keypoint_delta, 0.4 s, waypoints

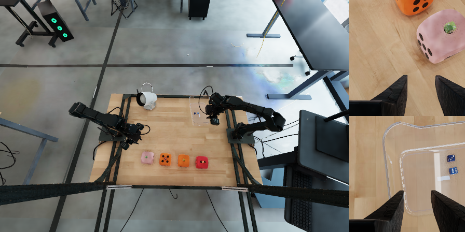R 260 903 426, -42 91 2, 3 0 100, 27. L -229 901 233, 42 87 -26, -53 0 -85, 27. Camera 1056, 1 91 42, 100 -1 0

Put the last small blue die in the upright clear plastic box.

done
